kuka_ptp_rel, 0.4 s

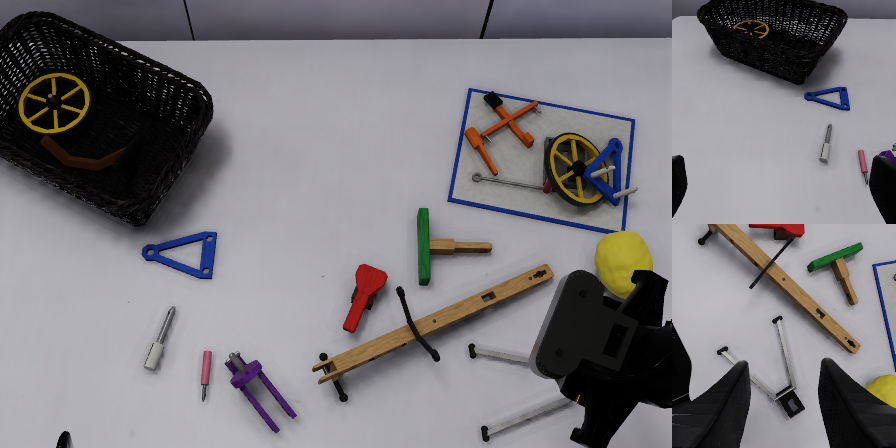R joints 20 62 -54 13 62 -55, 217 -180 242, 35 35 -87, 89 -40 20, 35. L joints 3 0 -28 -2 61 6, 128 295 228, 86 3 -51, 3 -100 -2, 100. Camera 28 14 931, 40 0 -92, 1 -100 0

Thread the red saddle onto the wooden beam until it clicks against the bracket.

R: PTP_REL {A1 3.28, A2 13.19, A3 -5.60, A4 3.02, A5 -0.41, A6 -11.32}
R: GRIP(34.2)
